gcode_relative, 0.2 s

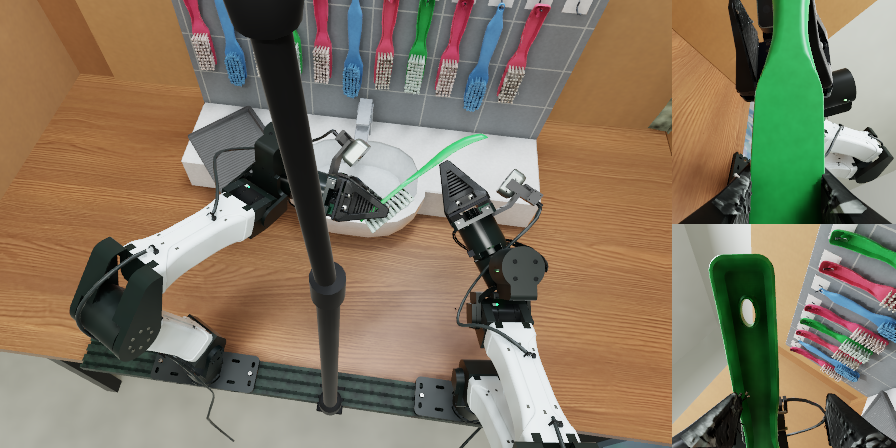R 267 -141 371, 74 55 38, 54 -15 -83, 43. L 211 -48 327, -21 -98 -5, -64 10 76, 34. Camera -210 -34 981, 51 7 -86, 13 -99 0

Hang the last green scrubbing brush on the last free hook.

T1 G91 G1 X-0.3 Y0.4 Z1.5 A-0.1 B-0.1 C0.0 S43.3
T2 G91 G1 X-0.5 Y-0.2 Z0.5 A0.0 B0.0 C-0.1 S30.0
